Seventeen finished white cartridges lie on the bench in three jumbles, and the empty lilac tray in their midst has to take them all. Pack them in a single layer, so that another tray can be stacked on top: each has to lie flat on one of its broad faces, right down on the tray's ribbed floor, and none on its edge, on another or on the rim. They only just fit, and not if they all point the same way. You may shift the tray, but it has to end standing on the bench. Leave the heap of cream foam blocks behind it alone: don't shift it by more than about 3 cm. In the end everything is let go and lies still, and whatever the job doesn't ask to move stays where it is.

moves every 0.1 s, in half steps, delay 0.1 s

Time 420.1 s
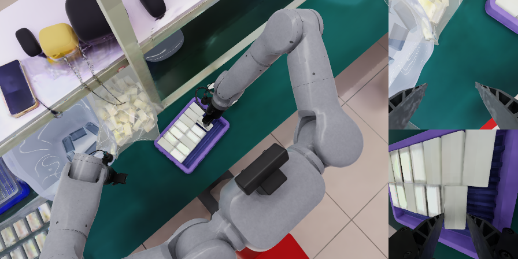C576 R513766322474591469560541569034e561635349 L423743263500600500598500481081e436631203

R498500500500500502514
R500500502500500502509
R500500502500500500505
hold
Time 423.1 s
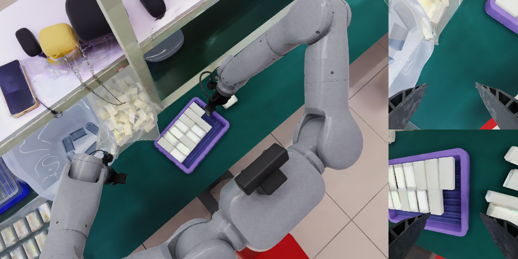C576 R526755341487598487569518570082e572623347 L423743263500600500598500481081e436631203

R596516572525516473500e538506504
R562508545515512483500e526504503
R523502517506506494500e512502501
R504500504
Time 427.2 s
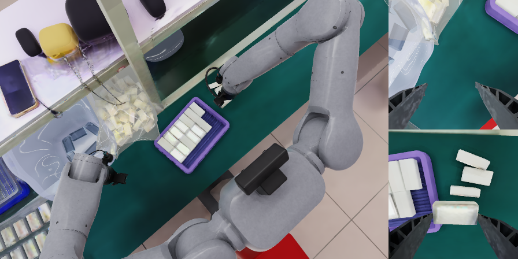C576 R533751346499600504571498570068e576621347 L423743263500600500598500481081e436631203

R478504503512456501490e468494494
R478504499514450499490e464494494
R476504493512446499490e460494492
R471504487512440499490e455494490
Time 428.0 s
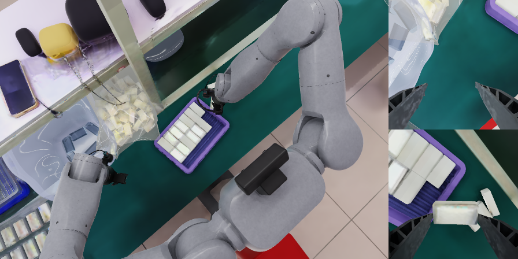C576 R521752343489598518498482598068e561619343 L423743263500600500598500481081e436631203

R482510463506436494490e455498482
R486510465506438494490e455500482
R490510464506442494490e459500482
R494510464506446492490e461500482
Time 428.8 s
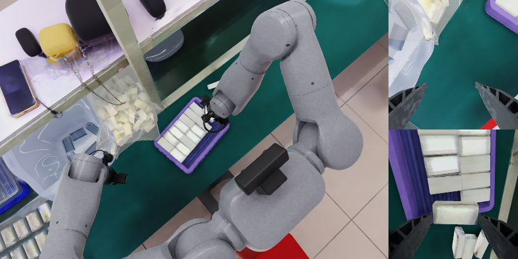C576 R516756331483598514430478568068e547618337 L423743263500600500598500481081e436631203

R504504490502486496490e490500494
R502502494500494498490e494500496
hold
hold
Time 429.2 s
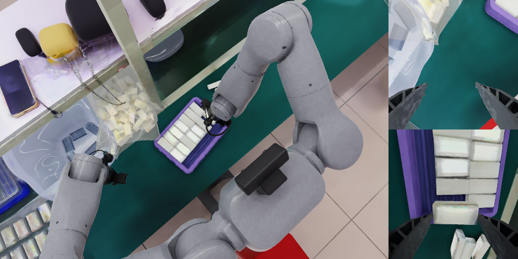C576 R517756329484598513426479564068e545619336 L423743263500600500598500481081e436631203

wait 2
R504510500502498498490
R506522498504498496490
R506530498
R502532498
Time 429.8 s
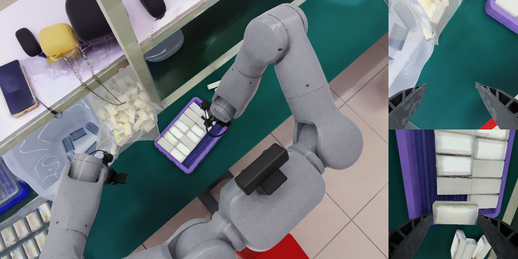C576 R518759329485598515425479563068e543621336 L423743263500600500598500481081e436631203

R500532498
R502528498
R498520494
R494516492
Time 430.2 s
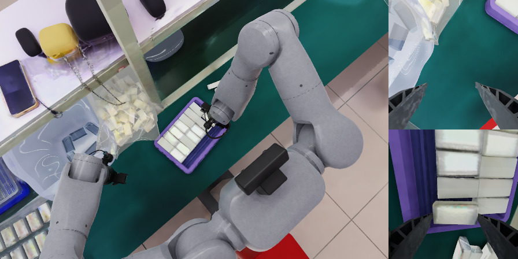C576 R517765329486598515425479563068e541626337 L423743263500600500598500481081e436631203

R494510494
R498504496
R498500498500500500514
R498500500500500500509
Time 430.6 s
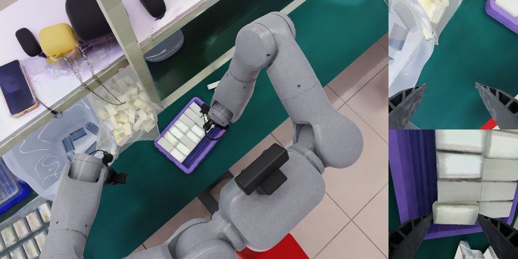C576 R517766328485598515425479563071e540628337 L423743263500600500598500481081e436631203

R500500500500500500505
hold
hold
hold
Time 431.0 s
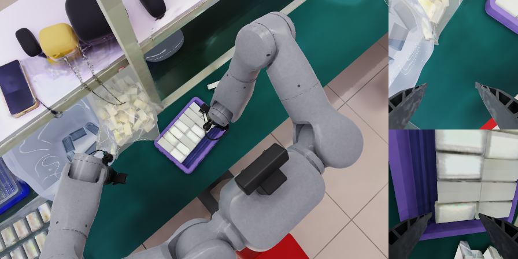C576 R517765328485598515425479563077e540628337 L423743263500600500598500481081e436631203

R498500500
R496500500
R488500507
R485500513
R488500509
R494500502
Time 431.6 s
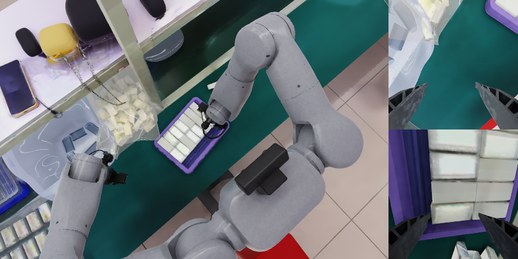C576 R515766330486598515425480563077e540627337 L423743263500600500598500481081e436631203

R502480496500500500506
R508462492500500500506
R513426513
R516400535
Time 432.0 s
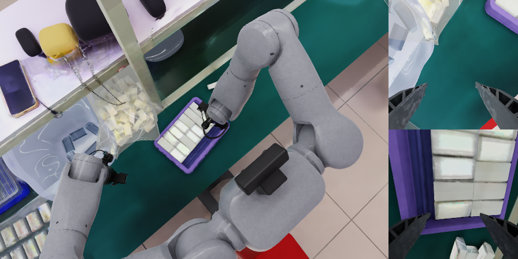C576 R517756330487598514424481563082e544620335 L423743263500600500598500481081e436631203

R506430536
R499474516
hold
hold
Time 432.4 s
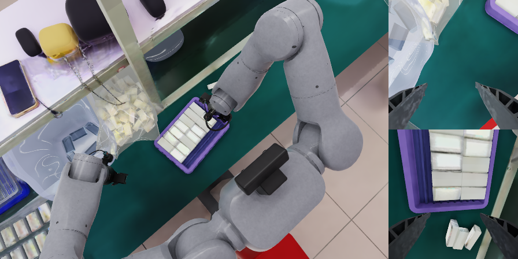C576 R517750334486598515425479563082e548612334 L423743263500600500598500481081e436631203

hold
R502500500e502500502
R502502504502494500500e500502502
R502504510504486500500e500504502
R507508516506480498500e498506502
R511512520506476498500e498508504
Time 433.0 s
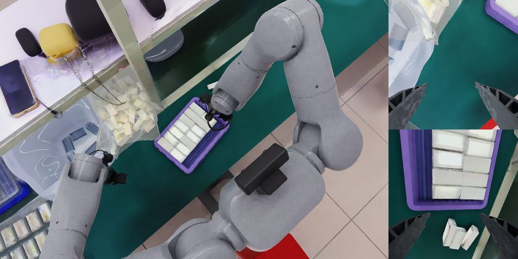C576 R518751336484597516418478552082e548613335 L423743263500600500598500481081e436631203

R509512524508470496500e498508504
R513514525510466496500e496510504
R513514529510464496500e496510504
R517516527510460492500e496512504
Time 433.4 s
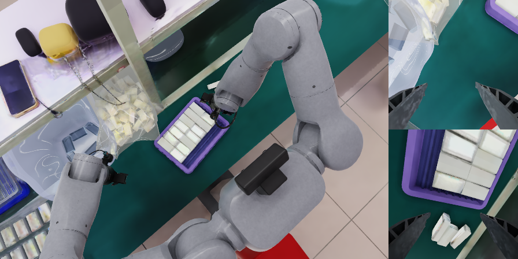C576 R520753340483597518408478531082e548614335 L423743263500600500598500481081e436631203

R519516529512458491500e496512504
R521516529512456491500e496512504
R525516529512456489500e494512504
R525516527510456490500e494512504
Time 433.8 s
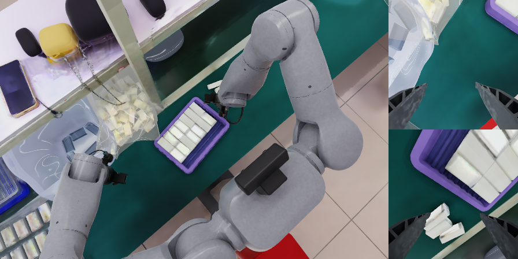C576 R525756346482596520402484492082e547617336 L423743263500600500598500481081e436631203

R525518523510456490500e496512504
R527516523510458490500e496512504
R527514521507460488500e496512504
R525512521507464488500e496510502
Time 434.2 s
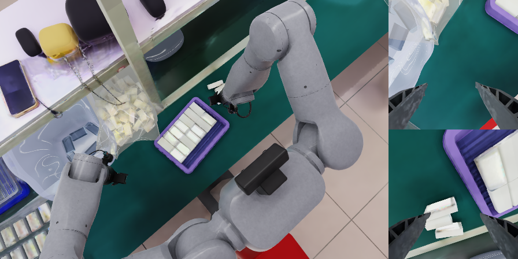C576 R530759350484596520408493461082e547619337 L423743263500600500598500481081e436631203

R521512519508468492500e496510502
R521510515506472492500e496508502
R517508513504476492500e498506502
R510506510504482494500e498504500
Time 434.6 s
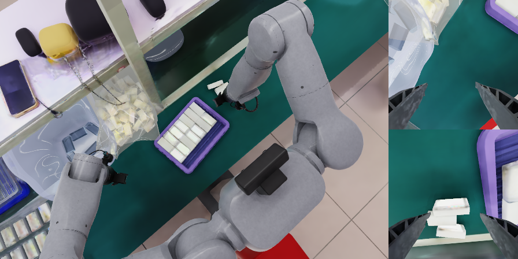C576 R533760352485597520417498445082e546620338 L423743263500600500598500481081e436631203

R506504506502490498500e498504500
R502502504e498502500
hold
hold
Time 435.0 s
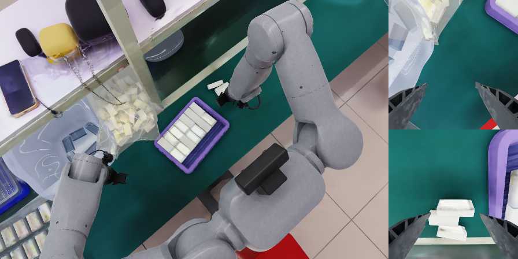C576 R534761353485597521419500442082e546621338 L423743263500600500598500481081e436631203

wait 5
R498512502
R496522504
R494528504
R492530504
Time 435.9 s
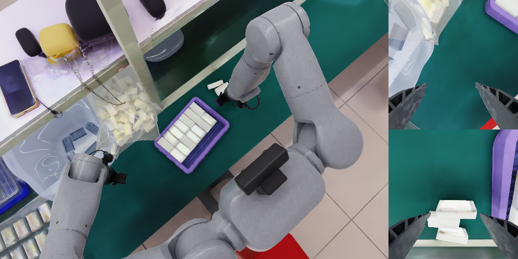C576 R534765354485597521419500441082e545624339 L423743263500600500598500481081e436631203

R494520502
R496512500
R496508500
R498504500500500500476
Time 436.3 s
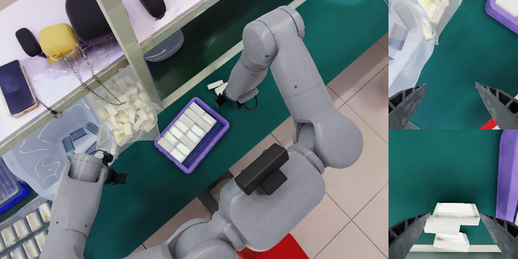C576 R533768355485597521419500441082e544627339 L423743263500600500598500481081e436631203

R498502500500500500476
R498500500500502500487
R498498500500502500491
R498498498500500500491
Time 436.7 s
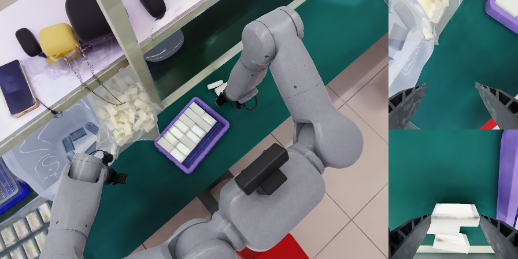C576 R533768355485597521419500441068e545626339 L423743263500600500598500481081e436631203

R500498500500500500491
R500474498
R500450498
R485426487
R473416473
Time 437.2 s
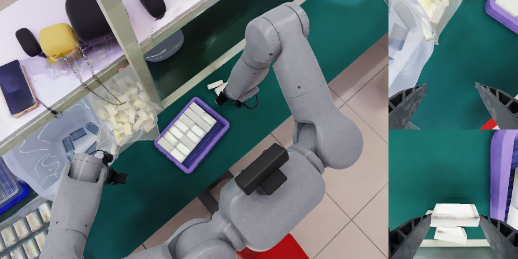C576 R533759353486597520419500442068e546620337 L423743263500600500598500481081e436631203

R475446479
R488480497
hold
hold
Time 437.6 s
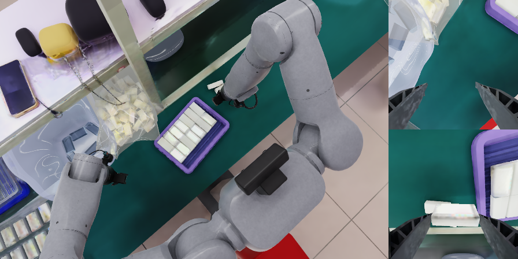C576 R529753351485597521419500441068e547613334 L423743263500600500598500481081e436631203

hold
R502502500500504500490e502502502
R508512504496512496490e509510512
R516524507488524491490e517522523
R520534509481536487490e526534533
R522540503475544485490e532544541
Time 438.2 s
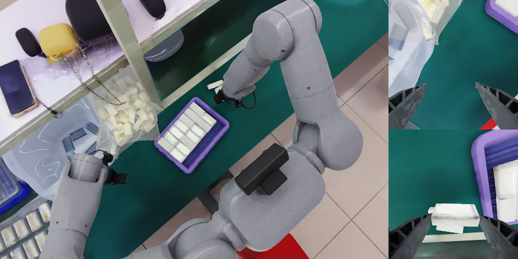C576 R533757352495599515411502455068e549617337 L423743263500600500598500481081e436631203

R522542491467548484490e540554544
R519538483461550484490e548560546
R515530477455552488490e554564543
R511520475452550494490e558566537
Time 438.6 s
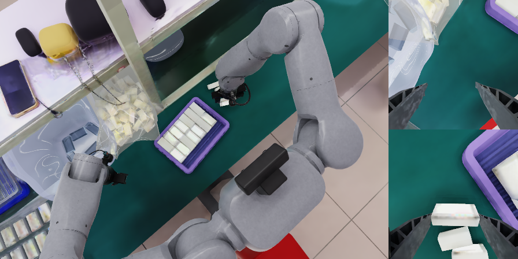C576 R537763346508598480401506491068e559629346 L423743263500600500598500481081e436631203

R505510482452546498490e562564531
R504500492454540504490e561562525
R504492504458534510490e559556519
R509488514467528512490e555548513
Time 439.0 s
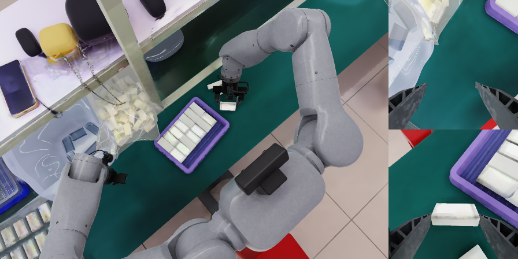C576 R537762344495586448401504515068e569639351 L423743263500600500598500481081e436631203

R509488520475522511490e546538508
R509490520482518509490e536530504
R509496516492512506490e524518503
R506500508496504502490e512508501
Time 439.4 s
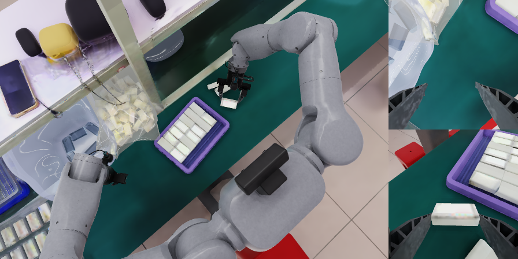C576 R538760346486579441403500524068e575645352 L423743263500600500598500481081e436631203

hold
hold
hold
hold
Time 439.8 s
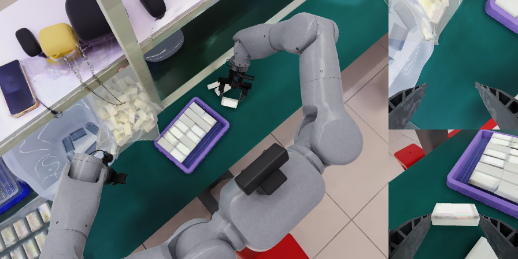C576 R539760347485579440403500524068e576647352 L423743263500600500598500481081e436631203

R500514500
R500524500
R500530498
R500532498e506532500
R500522498e514526499
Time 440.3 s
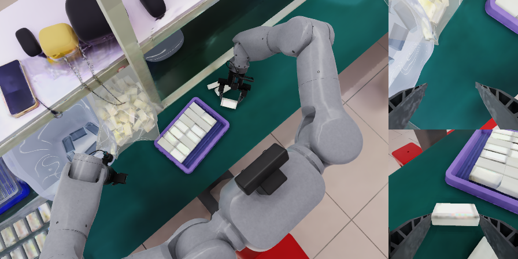C576 R538765346486579440403500524068e576650352 L423743263500600500598500481081e436631203

R502514498
R504510500
R502506502502502500516
R500502502502502500516
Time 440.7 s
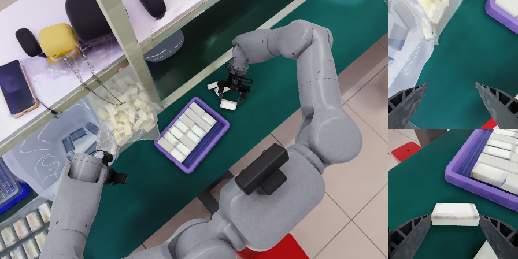C576 R538767347485579440403500525072e577653352 L423743263500600500598500481081e436631203

R502500500500500500511
hold
hold
hold
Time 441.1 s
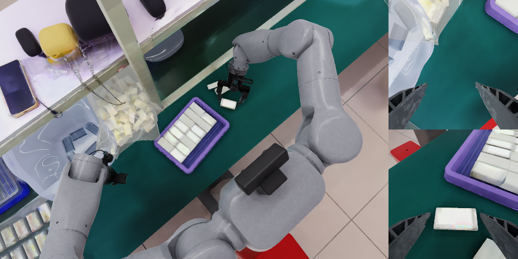C576 R539767346485579440403500525082e578651352 L423743263500600500598500481081e436631203

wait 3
R500474500
R500450500
R496426502
R496416502e552446496
R494446502e540470496
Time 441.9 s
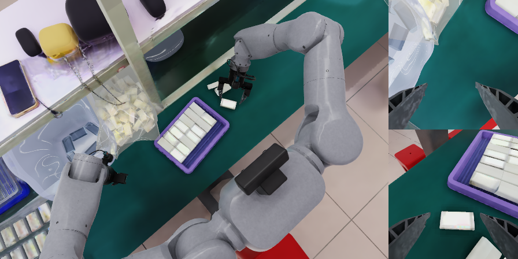C576 R539755346487579440403502524082e582645352 L423743263500600500598500481081e436631203

R492480502
hold
hold
hold
